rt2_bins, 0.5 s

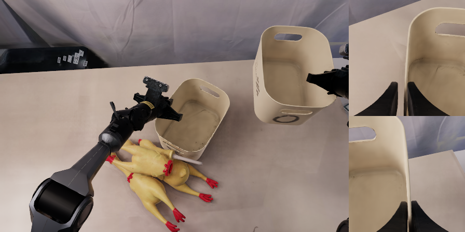R 445 -426 326, 73 -8 -68, -18 -98 -8, 3. L 501 -8 139, 59 -46 -66, -56 -83 8, 10. Camera 71 -3 905, 44 -3 -90, -6 -100 0

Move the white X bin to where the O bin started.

0 128 128 128 129 128 128 255 127 127 134 127 128 127 255
